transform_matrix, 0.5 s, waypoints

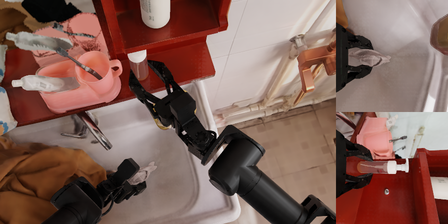R 573 -11 45, 93 37 -9, 37 -93 0, 42. L 376 70 -389, 26 -47 -85, -87 -50 1, 39. Camera 166 17 902, 30 -8 -95, -24 -97 0
right matrix: 0.088 0.369 0.925 0.573 0.032 -0.930 0.367 -0.011 0.996 -0.003 -0.093 0.045; gripper: 0.042
left matrix: 0.424 -0.868 0.258 0.376 -0.732 -0.496 -0.467 0.070 0.533 0.009 -0.846 -0.389; gripper: 0.039

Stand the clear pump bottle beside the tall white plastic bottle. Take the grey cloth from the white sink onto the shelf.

right matrix: 0.084 0.370 0.925 0.573 0.030 -0.929 0.369 -0.010 0.996 -0.004 -0.089 0.047; gripper: 0.029
left matrix: 0.421 -0.869 0.260 0.379 -0.738 -0.495 -0.458 0.062 0.526 0.001 -0.850 -0.350; gripper: 0.028
